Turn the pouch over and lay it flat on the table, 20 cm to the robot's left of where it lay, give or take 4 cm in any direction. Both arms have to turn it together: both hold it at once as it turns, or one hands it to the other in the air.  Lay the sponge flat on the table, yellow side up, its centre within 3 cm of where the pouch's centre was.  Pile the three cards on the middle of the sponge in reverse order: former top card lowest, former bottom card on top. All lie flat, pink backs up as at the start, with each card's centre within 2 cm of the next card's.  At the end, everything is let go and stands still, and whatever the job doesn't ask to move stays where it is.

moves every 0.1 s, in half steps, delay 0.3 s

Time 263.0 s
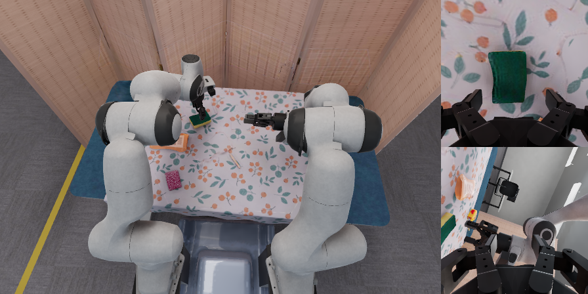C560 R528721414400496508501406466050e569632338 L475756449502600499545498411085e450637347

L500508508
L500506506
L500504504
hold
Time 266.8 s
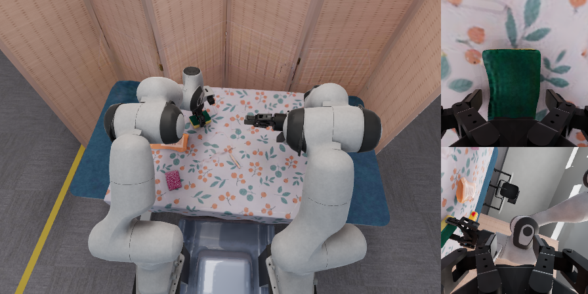C560 R528722413400497507501406467050e569632338 L473773450501600500546499411085e451646353

R500500500500500500532 L500500498500500500460
R500500500500500500523 L500500498500500500460
R500500500500500500514 L500500498500500500467
L500500498500500500477
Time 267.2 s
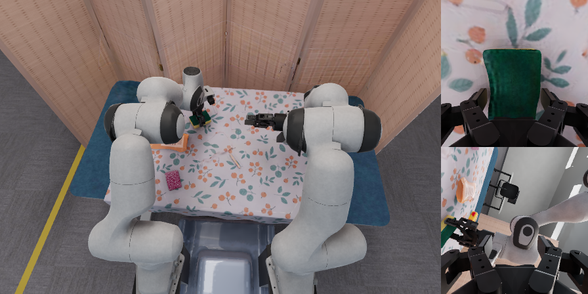C560 R528722413400497507501406467067e569632338 L473773450501600500547499412068e451646353

L500500498500500500477
L500500498500500500477
hold
hold
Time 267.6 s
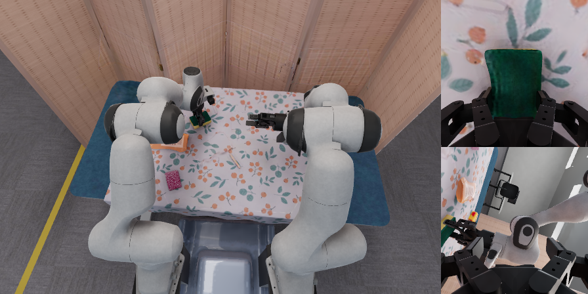C560 R528722413400497507501406467085e569632338 L473773450501600500547500412053e451646353

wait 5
L500488498
L500476498
L502450494498498496490
L504424492498498494490
L509408477491494484490
L514400463487492475490
L519410447480490463490
L521424437478490455490
L522436431477488449490
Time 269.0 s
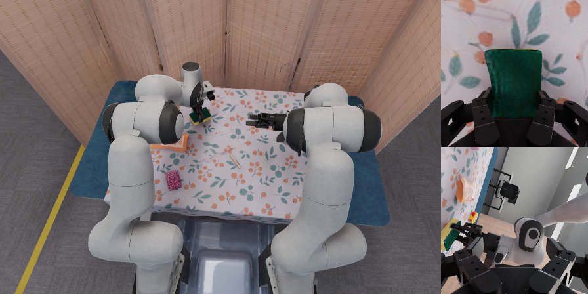C560 R528722413400497507501406467085e569632338 L474766451503600500549499413053e450643351

L526444430477488447490
L530446430477488445490
L534442432479490445490
L536438434479490445490
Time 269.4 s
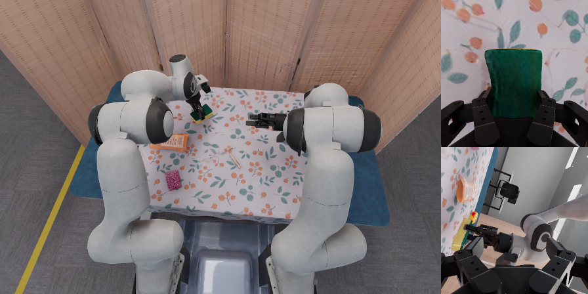C560 R528722413400497507501406467085e569632338 L477756446523597493555481419053e444637347

L534436434481490445490
L534434434481490445490
L535434436483488445490
L535432436483488445490
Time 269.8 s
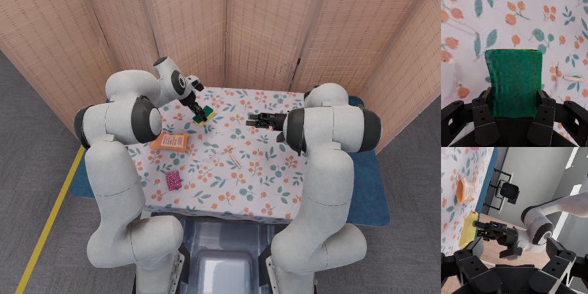C560 R528722413400497507501406467085e569632338 L481751438547587486555458427053e437635345

L535430436483488445490
L535430438485488445490
L533428440485488445490
L533428440485486445490
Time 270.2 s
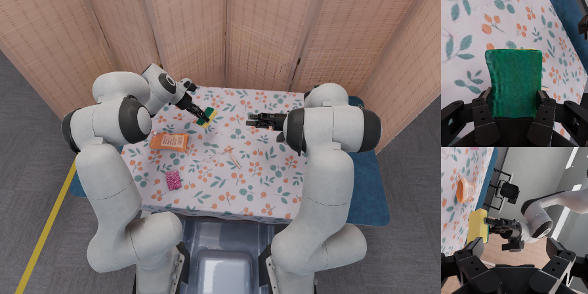C560 R528722413400497507501406467085e569632338 L485745431568571483548438438053e431633342

L531428440487486445490
R490498501 L531428442487484445490
R482496501 L531426442487484445490
R460492502 L529426444489484445490
